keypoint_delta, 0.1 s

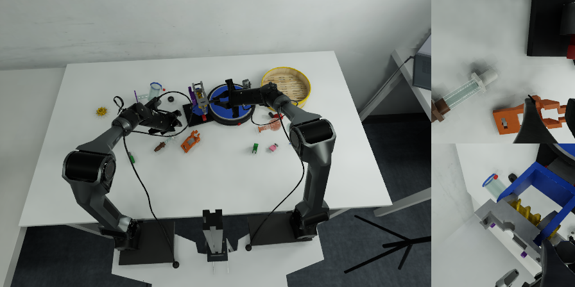R -6 783 598, -82 50 28, 20 71 -67, 16. L -168 827 509, 43 85 32, 81 -52 28, 29. Camera 924, -1 89 46, 100 1 0

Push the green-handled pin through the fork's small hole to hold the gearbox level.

R500500500503511490497489511 L473504489486516491474511484
